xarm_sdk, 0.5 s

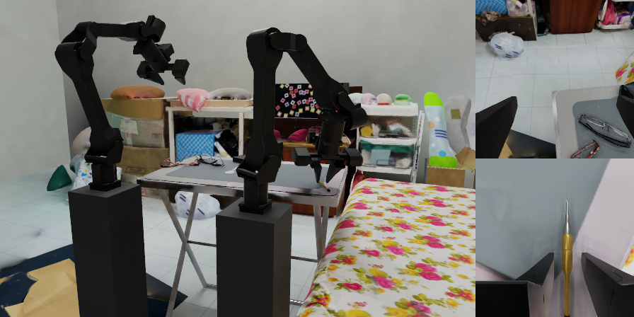R 258 -334 21, 28 18 -94, 48 -88 -3, 23. L 354 227 293, 78 -1 -62, -1 -100 1, 86. Camera -792 -541 294, 89 40 -20, 41 -91 0
right.set_servo_cartesian([257.5, -334.3, 21.3, -178.3, -19.3, 28.1])
right.set_gripper_position(232)
left.set_servo_cartesian([354.4, 227.5, 292.9, 179.2, -51.4, 0.2])
left.set_gripper_position(848)

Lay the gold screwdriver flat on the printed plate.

right.set_servo_cartesian([257.4, -334.2, 15.5, -178.3, -19.2, 28.1])
right.set_gripper_position(41)
left.set_servo_cartesian([354.4, 227.4, 293.1, 179.2, -51.5, 0.2])
left.set_gripper_position(850)
